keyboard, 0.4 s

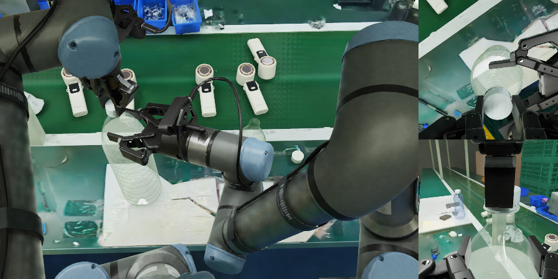R -186 708 523, -91 14 38, 38 0 92, 62. L -189 646 524, 0 100 0, 86 0 -51, 32. Camera 985, 0 82 57, 100 0 0

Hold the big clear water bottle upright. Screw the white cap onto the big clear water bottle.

R> x38 L> f2 e1 x32
